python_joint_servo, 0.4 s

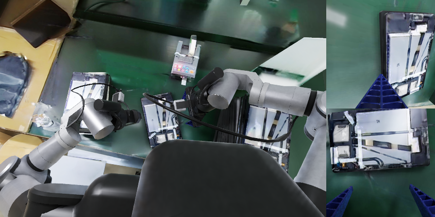R joints -79 -51 91 -99 -94 46 -133, 325 -55 85, -10 40 -91, 97 24 -1, 103. L joints -10 50 -27 -126 49 74 27, 276 151 71, 21 -33 -92, 25 -89 38, 0. Camera 134 27 895, 24 2 -97, 7 -100 0
right.servo_j([-1.386, -0.899, 1.588, -1.724, -1.634, 0.810, -2.327])
right.gripper.move(0.103)
left.servo_j([-0.175, 0.875, -0.469, -2.191, 0.858, 1.291, 0.477])
left.gripper.move(0.000)

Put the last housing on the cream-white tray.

right.servo_j([-1.373, -0.872, 1.595, -1.694, -1.623, 0.799, -2.363])
